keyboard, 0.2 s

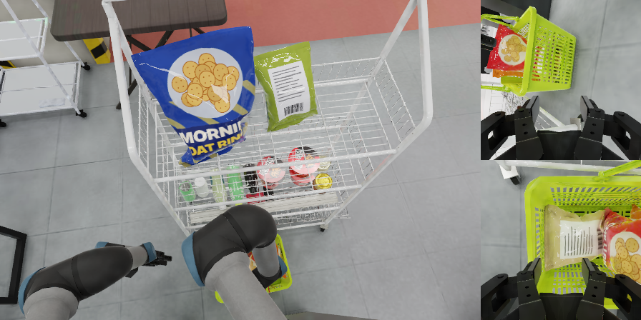R -57 1386 126, -1 100 6, 98 0 20, 50. L -329 1452 176, 84 53 -7, -53 81 -23, 50. Camera 1651, 0 91 42, 100 -1 0

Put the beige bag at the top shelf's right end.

R> d4 r11 i1 x1 L> x1
